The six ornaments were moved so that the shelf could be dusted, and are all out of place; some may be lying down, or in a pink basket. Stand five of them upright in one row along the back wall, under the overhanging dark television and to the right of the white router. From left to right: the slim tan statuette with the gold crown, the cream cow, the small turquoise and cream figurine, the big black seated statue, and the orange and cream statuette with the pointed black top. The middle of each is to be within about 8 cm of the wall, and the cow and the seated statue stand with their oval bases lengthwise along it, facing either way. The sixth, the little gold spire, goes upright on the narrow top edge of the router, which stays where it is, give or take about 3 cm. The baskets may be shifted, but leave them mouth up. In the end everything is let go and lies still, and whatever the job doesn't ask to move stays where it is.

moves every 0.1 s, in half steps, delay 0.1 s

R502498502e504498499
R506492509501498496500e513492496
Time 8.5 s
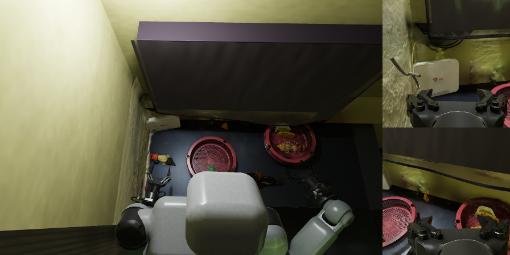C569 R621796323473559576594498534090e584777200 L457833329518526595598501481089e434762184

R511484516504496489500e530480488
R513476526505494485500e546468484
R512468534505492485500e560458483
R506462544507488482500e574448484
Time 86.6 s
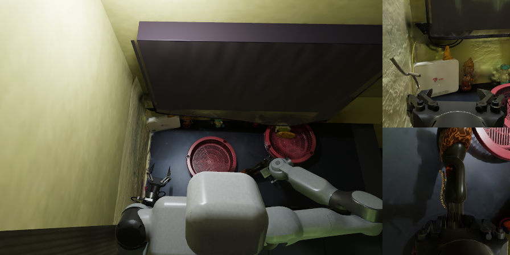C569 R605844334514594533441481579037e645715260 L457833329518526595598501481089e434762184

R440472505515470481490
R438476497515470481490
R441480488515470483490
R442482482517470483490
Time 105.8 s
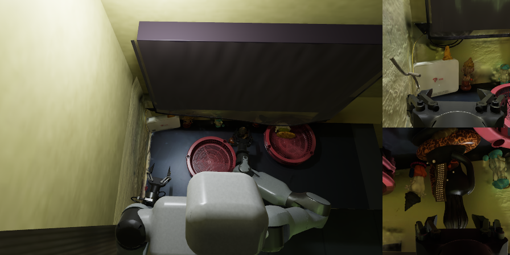C569 R573835382515537592401499517071e626764262 L457833329518526595598501481089e434762184

R506508497502492500500
R509510494502492498500
R509508496502492498500
R505508495502492498500
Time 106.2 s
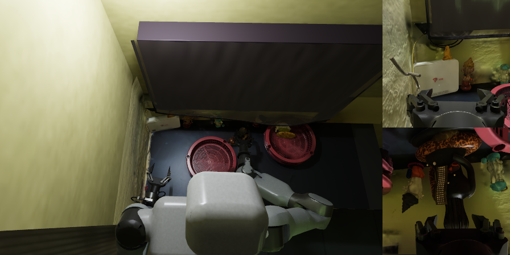C569 R573836381510536593401499511071e627762261 L457833329518526595598501481089e434762184

R506504497
R506502499
R504498501
R504498501
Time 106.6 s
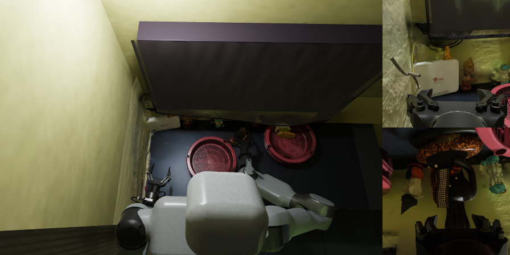C569 R573837381508536593400500508071e628761261 L457833329518526595598501481089e434762184

hold
hold
hold
R500498502500500500460
R500500502500500500460
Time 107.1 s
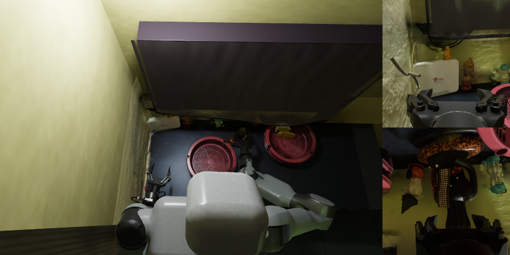C569 R573837381508535593400500508060e628761261 L457833329518526595598501481089e434762184

R500500502500500500460
R502500500500500500460
R502500500500500500460
R502500502500502500460
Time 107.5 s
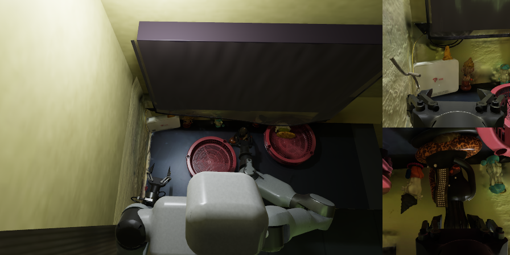C569 R573837381507535593400500508052e628761261 L457833329518526595598501481089e434762184

hold
hold
hold
hold
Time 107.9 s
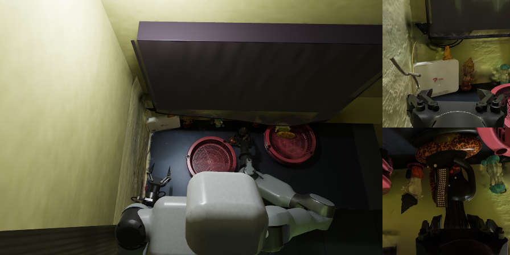C569 R573837381508535593400500508052e628761261 L457833329518526595598501481089e434762184

R502496502
R502494502
R501490504
R499484504
R497478509
R496472513
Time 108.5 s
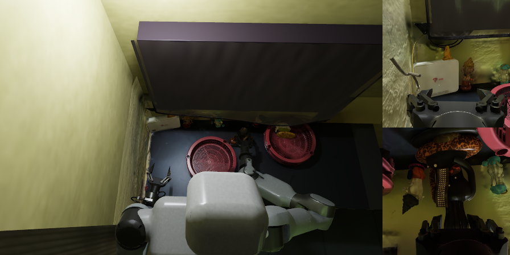C569 R574837380508537593400500509052e629761261 L457833329518526595598501481089e434762184

R496472513
R498476513
R498482511
R497482509
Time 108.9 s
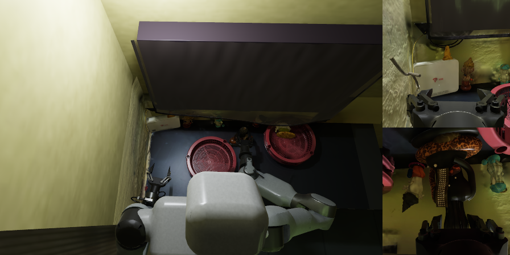C569 R574836381508537592400500509052e629761261 L457833329518526595598501481089e434762184

R497482509
R497484509
R497484509
R497484509
R492482532504504501490
R485480553504508501490
R481478573504512501490
R480480581504512501490
R484482560505506503490
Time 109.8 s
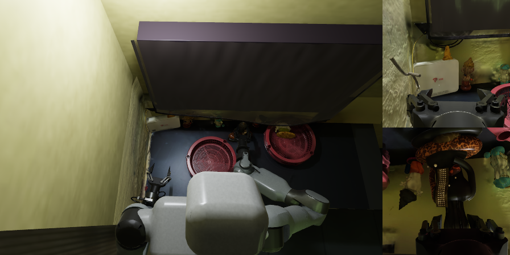C569 R572835390515537592401501515052e624765266 L457833329518526595598501481089e434762184

R488484557505504503490
R496490558502504502490
R497486560504504501490e477506543
R495484552e483502540
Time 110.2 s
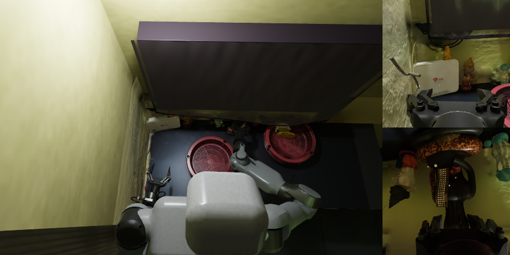C569 R571834401518536592402499519052e618769272 L457833329518526595598501481089e434762184

R496490543
R496492535502502500490
R497492527
R494490523
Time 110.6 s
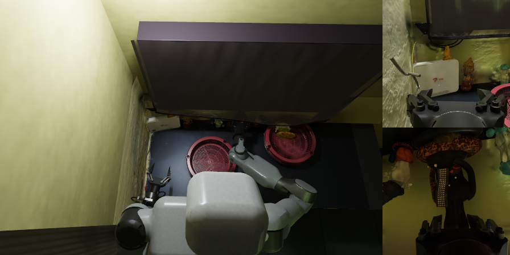C569 R571834407519536591402500521052e615770277 L457833329518526595598501481089e434762184

R496490521
R497494517
R499496514
R498498513
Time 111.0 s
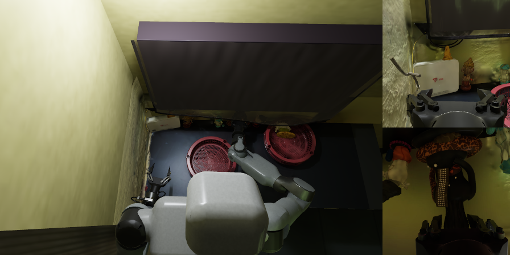C569 R571835409519536591402500521052e614770278 L457833329518526595598501481089e434762184

R498498513
R496496511
R496492509
R495490507
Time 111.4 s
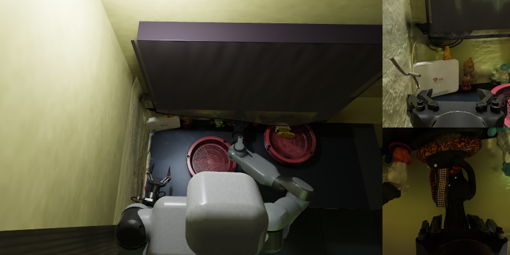C569 R571837410520536591402500521052e613771279 L457833329518526595598501481089e434762184

R495488507
R497488507
R497488507
R497488507
R497488507
R497488507
R497490505
R497494505
R498496502
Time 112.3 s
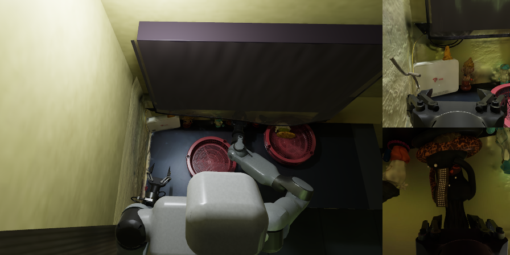C569 R571836411519535592402500521052e613771279 L457833329518526595598501481089e434762184

hold
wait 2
R498502500502500500522
R500506500502500500522
R499516496498500500518
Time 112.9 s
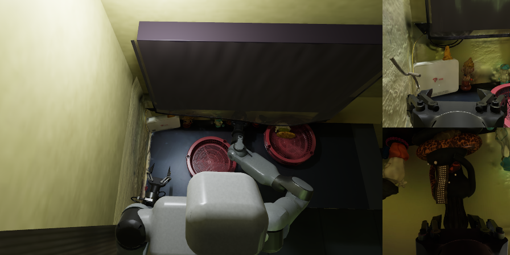C569 R571834412519533592402499521061e613771279 L457833329518526595598501481089e434762184

R501524492496502499505
R501520492
R500518490
R501518492
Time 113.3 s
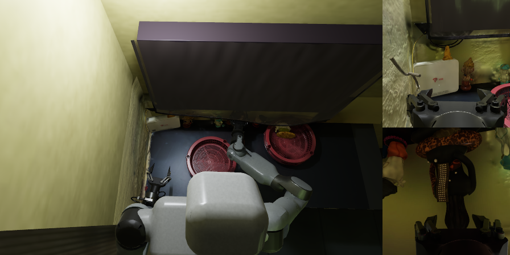C569 R571834412520533592402499521072e613771279 L457833329518526595598501481089e434762184

R501518492
R500518490
R503516491
R503516491
R500518490
R502518489
R503516491
R503516491
R502518489
R502518489
R500518490
R501516492
R503518491
R502518489
R500518490
R500518490
R502518489
R502518489
R501516492
R501516492
R502518489
R501520461494500503500
R502522431495502507500
R503526436495502505500
R518532442496506509500
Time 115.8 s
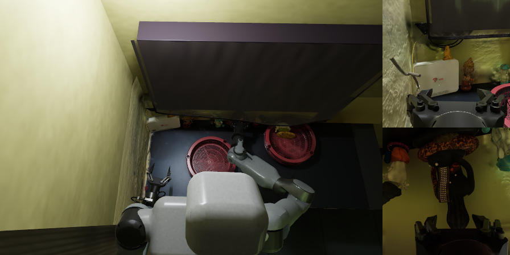C569 R571834406519533592403496522072e615771276 L457833329518526595598501481089e434762184

R532532439497512517500
R552540438496516525500
R561538446497518529500
R548530463495512517500
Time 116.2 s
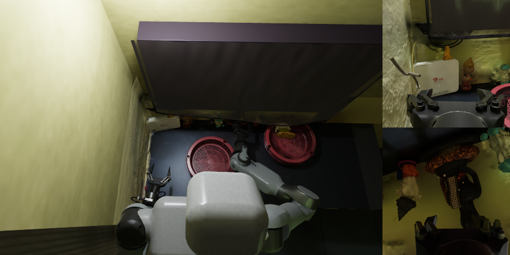C569 R577837397522535591407480530072e618770269 L457833329518526595598501481089e434762184

R549528469495512519500
R559524469499516529500
R550524473497512517500
R550522475497512517500
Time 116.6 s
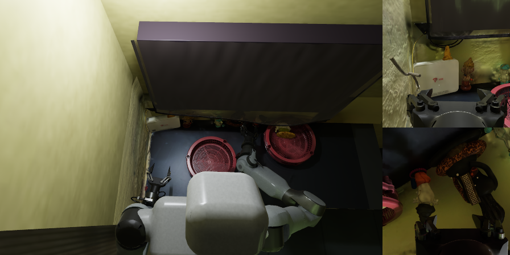C569 R589839392525538589415465539072e622768262 L457833329518526595598501481089e434762184

R558520475499516527500e507502450
R553520476497512517500e499508451
R552526474496514521500
R558528473497516529500
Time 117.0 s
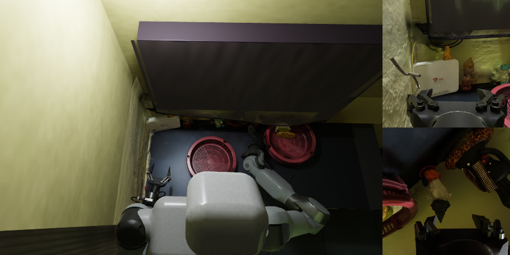C569 R598839391527540587425453545072e623768256 L457833329518526595598501481089e434762184

R551518481499512518500
R553520480497512519500e497506460
R561526477497516529500e493510452
R551526477498514521500
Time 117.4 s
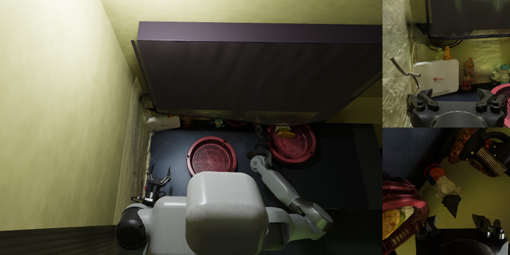C569 R608840390528544586439440551072e624767250 L457833329518526595598501481089e434762184

R548530475497514519500
R557534475497518531500
R545528480497512519500
R545528480497512519500e486512470
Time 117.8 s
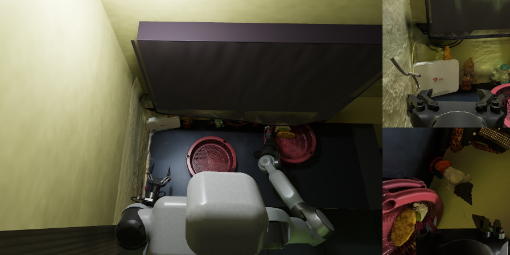C569 R619842387529547583456430556072e624768245 L457833329518526595598501481089e434762184

R551536477499516531500e482516467
R562542470500522535500
R553546468498520533500
R530536474498512521500
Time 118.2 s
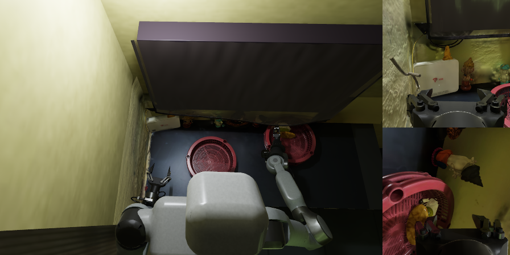C569 R629846385529551581477422558072e622770240 L457833329518526595598501481089e434762184

R522536476497510517500
R513542473498510523500
R517540472500512520500
R512532477499508514500
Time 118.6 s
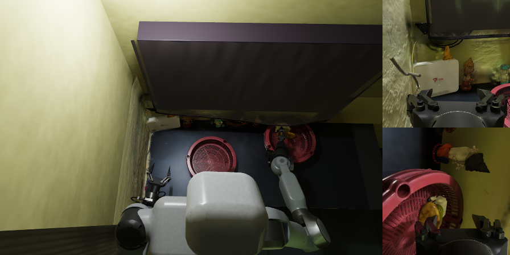C569 R634849383528554579493419558072e620771238 L457833329518526595598501481089e434762184

R501532484496504511500
R501532486497502509500
R498532488497502507500
R498528490497502507500
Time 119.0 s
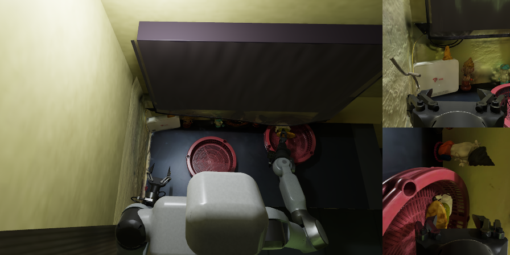C569 R636853381528556578500419558072e618773237 L457833329518526595598501481089e434762184

R496526491497502507500
R498526490499502504500
R496524491499502506500
R494524491497502507500
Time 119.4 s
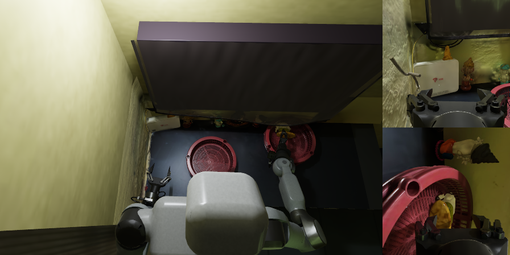C569 R637855381528556578502418558072e617774238 L457833329518526595598501481089e434762184

R497520492
R494516491
R494516489
R492516491
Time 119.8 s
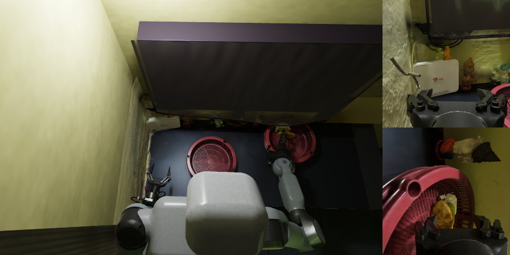C569 R637856381528556578504418558072e617774238 L457833329518526595598501481089e434762184

R492516491
R492516489
R494516489
R494516489
R494516489
R494516489
R492516489
R494512491
R495510495
R497508494
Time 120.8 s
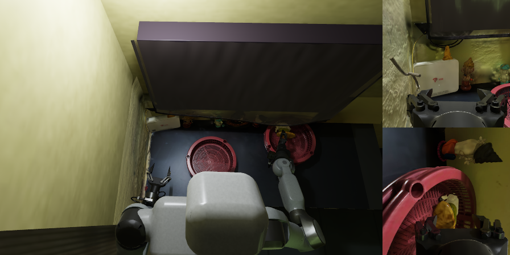C569 R637857380527557577505419558072e616774238 L457833329518526595598501481089e434762184

R497508496
R495506497
R497506496
R495506497
R495506497
R495506497
R495506497
R495506497
R498504498
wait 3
R501516506500500500490
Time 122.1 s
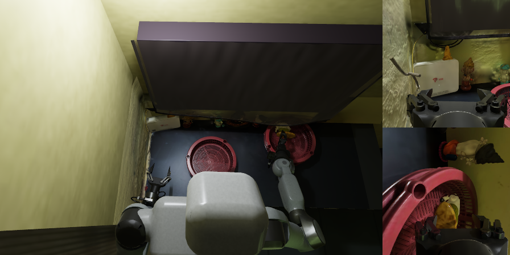C569 R636858380527558577505419559072e616775238 L457833329518526595598501481089e434762184

R504528513500500500490
R505532517500500500493
R506528519
R503518514
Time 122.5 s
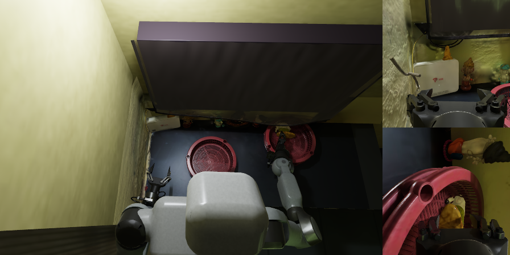C569 R637863382527558577505419559063e614777241 L457833329518526595598501481089e434762184

R503512514
R503508516
R505508517
R503504514
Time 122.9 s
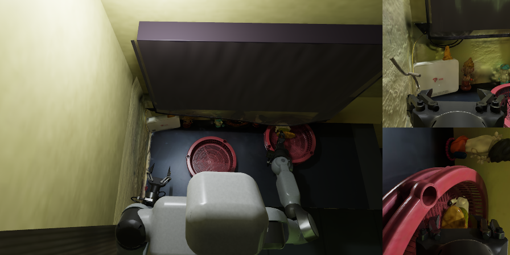C569 R638867385527558577505419559063e613778245 L457833329518526595598501481089e434762184

R502502512
R502502510
R502502510e506496511
R502502510e506496513
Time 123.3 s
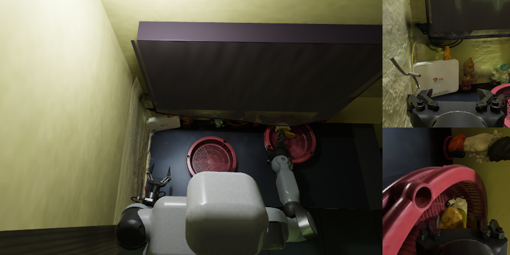C569 R638867387527558577505419559063e612779247 L457833329518526595598501481089e434762184

R503502508
R505502503
hold
hold
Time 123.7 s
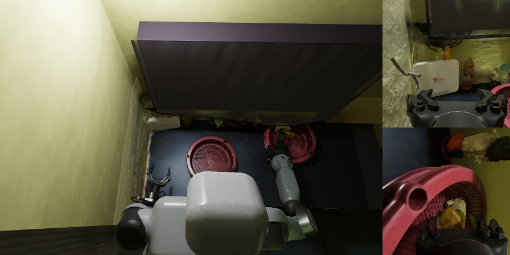C569 R639867388527557577505419559063e613778249 L457833329518526595598501481089e434762184

hold
R503502504
R505502505
R505502505
R503502508
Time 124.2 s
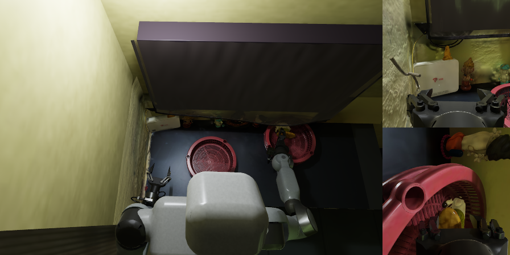C569 R639867389527558577505419559062e613778249 L457833329518526595598501481089e434762184

R504502509
R503502508
hold
hold
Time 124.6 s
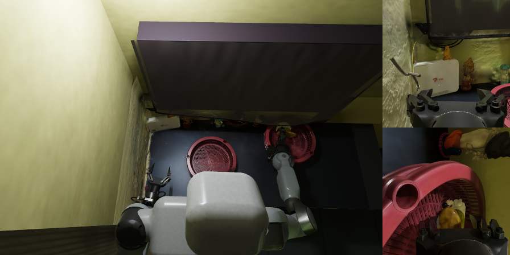C569 R640867390527558577505419559062e612778251 L457833329518526595598501481089e434762184

hold
hold
R498502498500500500460
R498502498500500500460
R500498500500500500460
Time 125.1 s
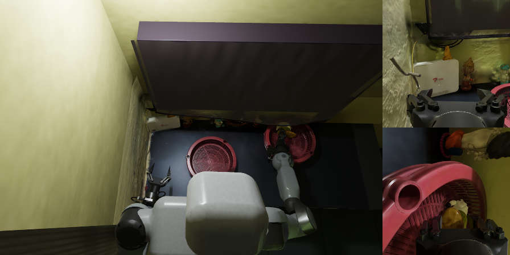C569 R640867390527558577505419559044e612779251 L457833329518526595598501481089e434762184

R503494504502500500464
R503494504502500500464
R503494504502500500464
R502494502
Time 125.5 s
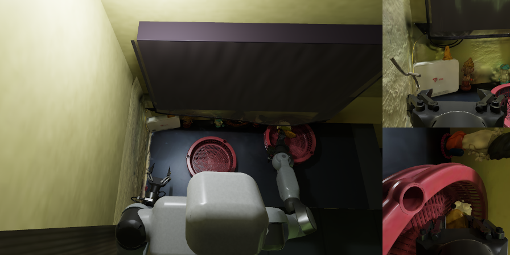C569 R640867390527558577505419559037e612778251 L457833329518526595598501481089e434762184

R502494502
R503494504
R503494504
R503494504
R503494504
R503494504
R502494502
R502494502
R500494502
R501494504
R501494504
R500494502
R501494504
R501494504
R501494504
R501494504
R501494504
R500496502
R500496502
R502496502
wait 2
R502494500
R502490500
R502484498
R501478494
R501472492
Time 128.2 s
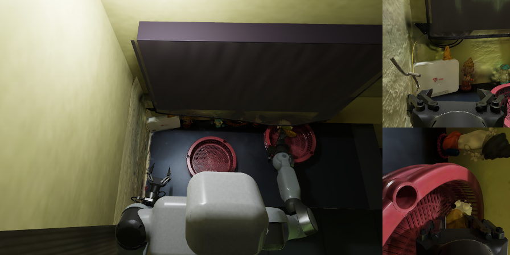C569 R640865390527557577505419558037e613778250 L457833329518526595598501481089e434762184

R501468492
R501480494
R502494498
R501502496
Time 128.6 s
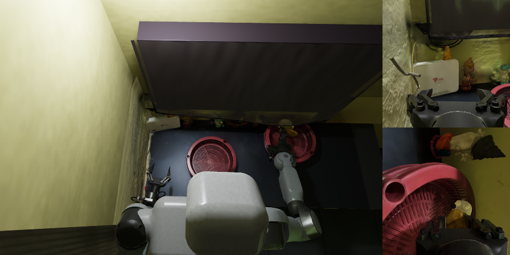C569 R640860390527557578505419558037e616776247 L457833329518526595598501481089e434762184

R501504496
R502504498
R500502498
hold
R500480488499508506490
R498458480500514512490
R495434474503518518490
R494426469504524522490
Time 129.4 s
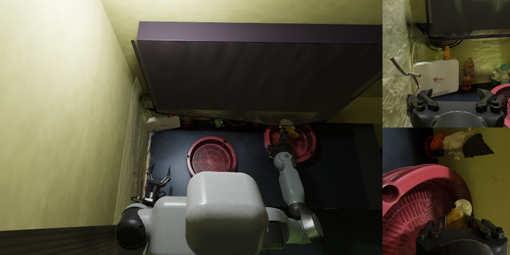C569 R640853386529560575517420557037e616775242 L457833329518526595598501481089e434762184

R480432469506522521490
R466442472510518521490e494498458
R448464469512516522490e474514456
R434476471516516521490
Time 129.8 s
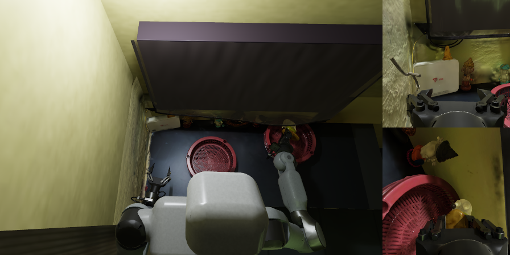C569 R636841381532560574535420549037e616774235 L457833329518526595598501481089e434762184

R452492480511510514490
R448500481509508515490
R443492480515512518490
R440496482513510516490e431534466
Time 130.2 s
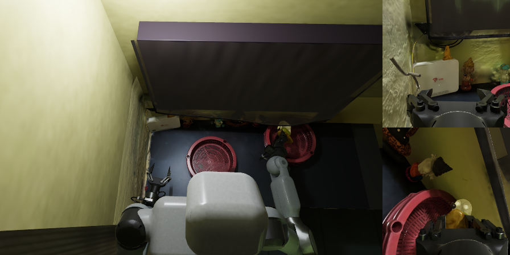C569 R626837378532556577548421538037e608779229 L457833329518526595598501481089e434762184

R437502477511510516490e423534465
R433494478516512519490
R440498480513510518490
R440500480513510518490
